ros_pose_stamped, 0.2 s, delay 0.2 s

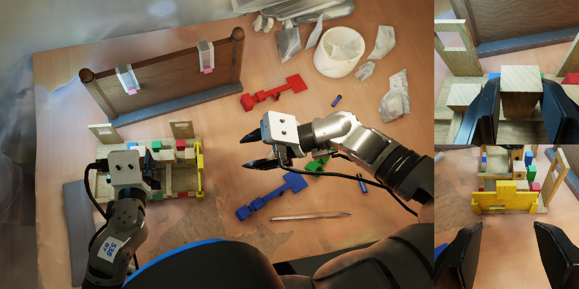R 244 -142 116, 29 81 -51, 94 -34 -1, 43. L 338 46 75, 84 -30 -45, -34 -94 0, 30. Camera 90 -14 687, 32 -14 -94, -40 -92 0
right_pose: {position: {x: 0.2440, y: -0.1423, z: 0.1156}, orientation: {x: -0.713, y: -0.497, z: -0.402, w: 0.288}}
right_gripper: {position: 0.0433}
left_pose: {position: {x: 0.3378, y: 0.0456, z: 0.0750}, orientation: {x: 0.838, y: -0.145, z: 0.518, w: 0.088}}
left_gripper: {position: 0.0299}

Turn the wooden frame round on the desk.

right_pose: {position: {x: 0.2440, y: -0.1422, z: 0.1155}, orientation: {x: -0.712, y: -0.498, z: -0.402, w: 0.288}}
right_gripper: {position: 0.0446}
left_pose: {position: {x: 0.3377, y: 0.0453, z: 0.0749}, orientation: {x: 0.837, y: -0.145, z: 0.520, w: 0.088}}
left_gripper: {position: 0.0439}
